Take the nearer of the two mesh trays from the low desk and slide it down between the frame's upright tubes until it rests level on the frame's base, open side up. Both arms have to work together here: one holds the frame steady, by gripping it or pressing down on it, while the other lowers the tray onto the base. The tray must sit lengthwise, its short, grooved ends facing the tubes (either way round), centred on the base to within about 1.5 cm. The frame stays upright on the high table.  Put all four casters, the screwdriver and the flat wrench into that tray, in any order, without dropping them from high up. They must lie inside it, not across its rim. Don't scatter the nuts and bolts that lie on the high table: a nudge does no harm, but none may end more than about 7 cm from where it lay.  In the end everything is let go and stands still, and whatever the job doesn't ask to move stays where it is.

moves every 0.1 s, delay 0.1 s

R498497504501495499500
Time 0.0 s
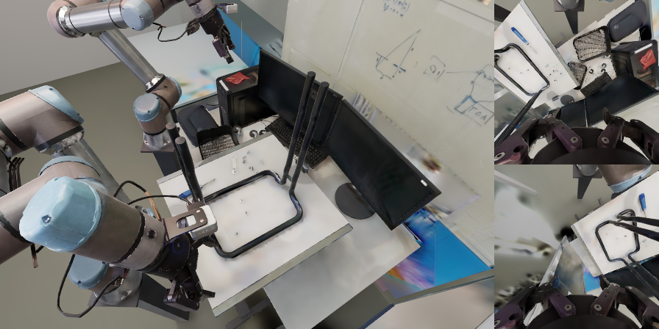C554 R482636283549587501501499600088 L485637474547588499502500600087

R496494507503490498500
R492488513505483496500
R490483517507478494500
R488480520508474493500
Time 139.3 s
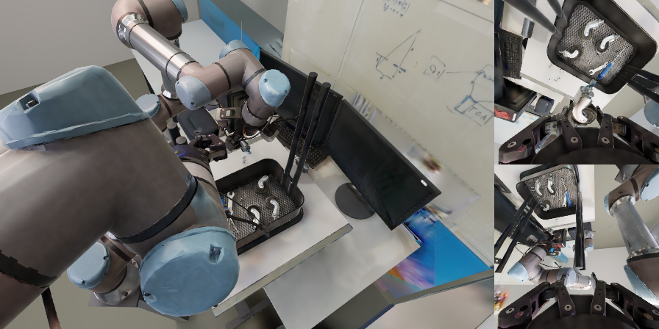C554 R466591332473546585405500470055 L487671394463591521450500414061

L522622465
L517602471
L513611474
L508612479
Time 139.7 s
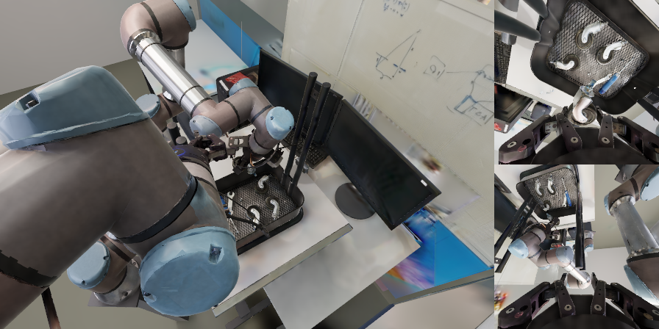C554 R466591332473546585405500470055 L492697387464591521449500414061

L504609484
L502592488
L500564493
L499539496
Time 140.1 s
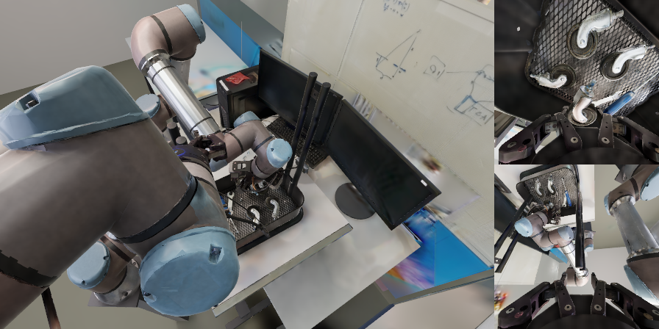C554 R466591332473546585405500470055 L493721383464591521449500414061

L499520498
L499510499
L499504499
hold
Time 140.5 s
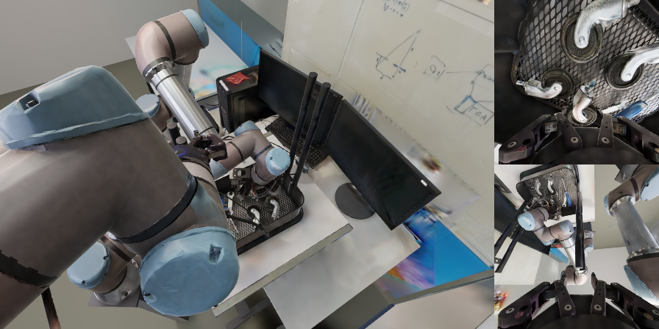C554 R466591332473546585405500470055 L493726383464591521449500414061

hold
hold
hold
hold
L501499500500500500514
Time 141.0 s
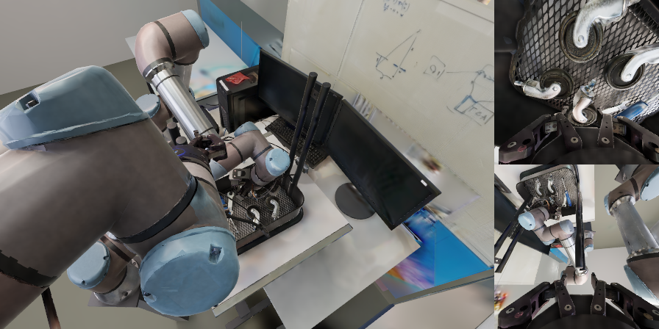C554 R466591332473546585405500470055 L493726382463591521450500414061

L501499500500500500509
L501499500500500500509
L501499500500500500509
L503487499500500500508
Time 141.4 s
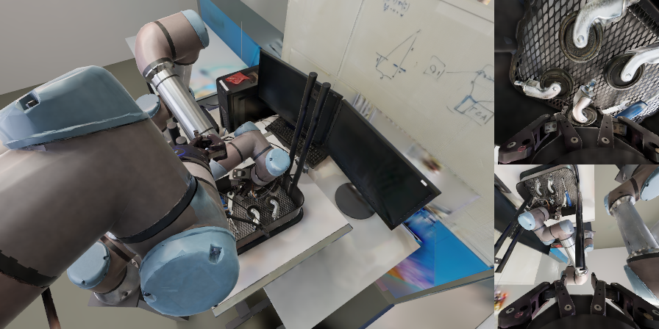C554 R466591332473546585405500470055 L493726382463591521450500414071

L505475498
L509456496
L512439494
L514428492
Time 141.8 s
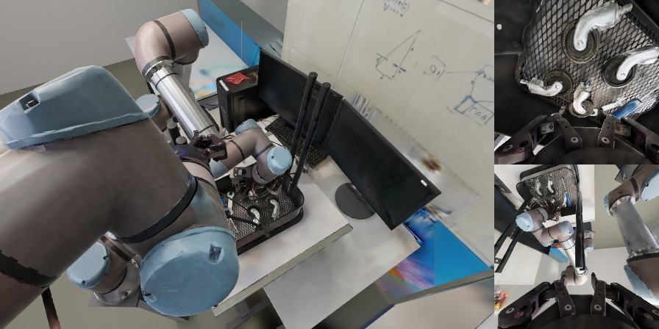C554 R466591332473546585405500470055 L494720382463590521450500414070

L515421492
L515418491
L516417492
L514426493
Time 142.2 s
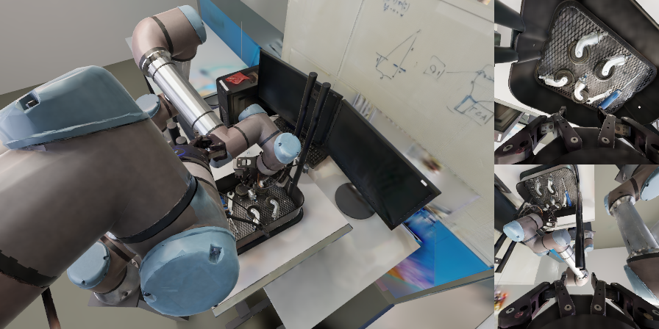C554 R466591332473546585405500470055 L498701379463590521450500414070

L512435494
L508454496
L505470498
L503483499
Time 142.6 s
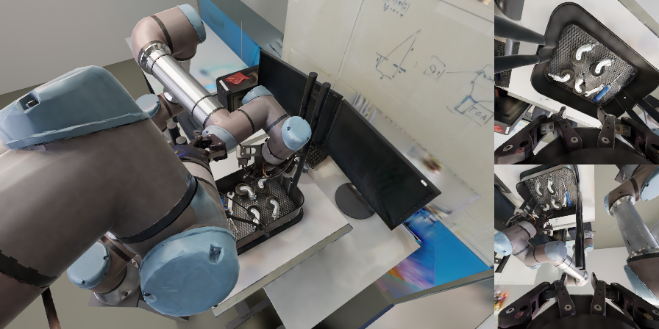C554 R466591332473546585405500470055 L501687378463590521450500414070

L502491500
L501496500
hold
hold
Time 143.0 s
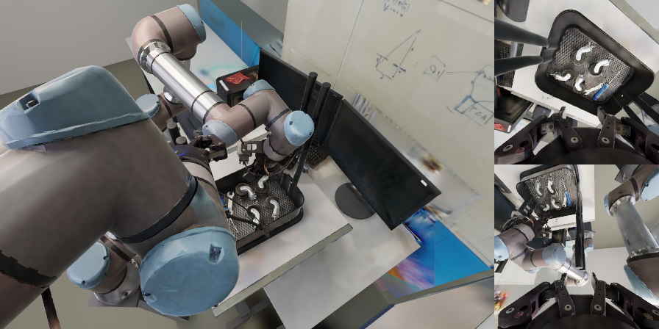C554 R466591332473546585405500470055 L501684378463591521450500414070

L500503500
L500503500
L499503500
L499502500
hold
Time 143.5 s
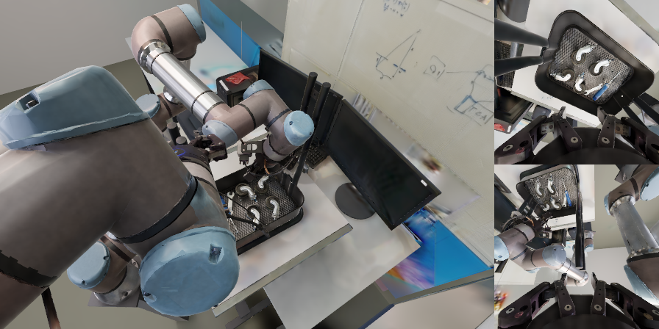C554 R466591332473546585405500470055 L501685378463591521450500414070

hold
hold
hold
hold
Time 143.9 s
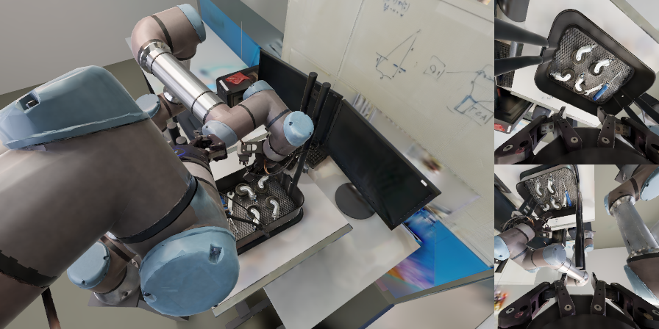C554 R466591332473546585405500470055 L501685378463591521450500414070

hold
hold
hold
hold
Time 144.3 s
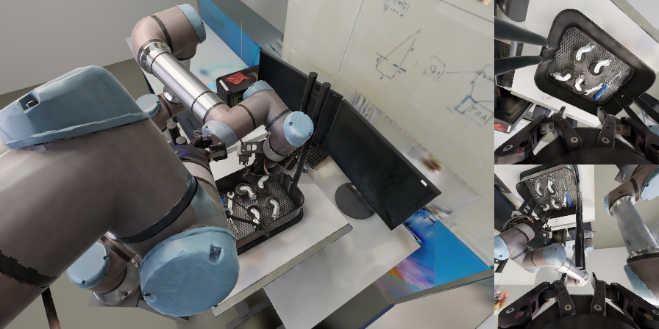C554 R466591332473546585405500470055 L501685378463591521450500414070

hold
hold
hold
hold
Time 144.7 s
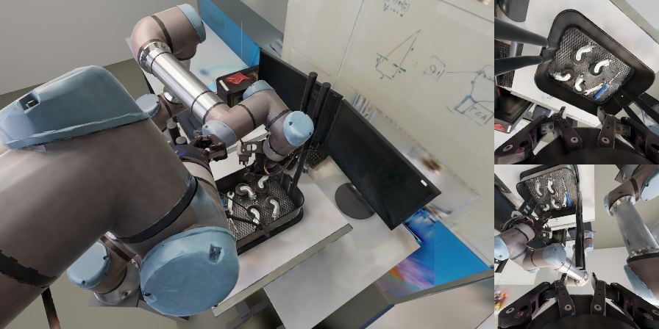C554 R466591332473546585405500470055 L501685378463591521450500414070

hold
hold
hold
hold
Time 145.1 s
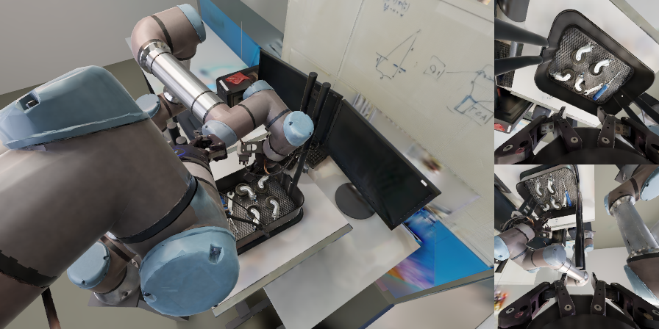C554 R466591332473546585405500470055 L501685378463591521450500414070

done
